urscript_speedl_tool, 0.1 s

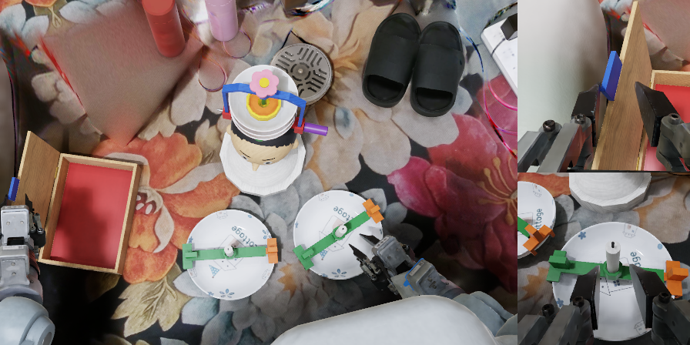R 186 1296 147, -48 71 52, 73 0 68, 27. L -426 1196 212, -26 59 76, 95 28 11, 30. Camera 1436, 0 98 21, 100 0 0

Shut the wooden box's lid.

speedl(in_tool([0.000, 0.000, 0.000, 0.00, 0.00, 0.00]), a=5) # right
rq_move(185) # right
speedl(in_tool([-0.004, 0.161, -0.032, -0.02, 0.13, 0.74]), a=5) # left
rq_move(179) # left
